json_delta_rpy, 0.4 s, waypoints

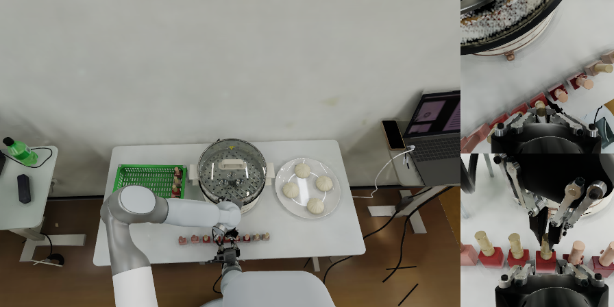R 381 26 29, 70 6 -71, 9 -100 0, 31. L 385 26 77, 1 0 -100, -51 -86 -1, 15. Camera 76 37 1348, 49 -3 -87, -3 -100 1

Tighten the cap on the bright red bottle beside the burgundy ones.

{"right": {"position": {"x": 0.2, "y": -0.3, "z": 0.0}, "rotation": {"roll": 0.0, "pitch": 0.0, "yaw": 0.1}, "grip": 0.19}, "left": {"position": {"x": 0.3, "y": 0.8, "z": 0.8}, "rotation": {"roll": -0.2, "pitch": 0.3, "yaw": -17.4}, "grip": 0.00}}
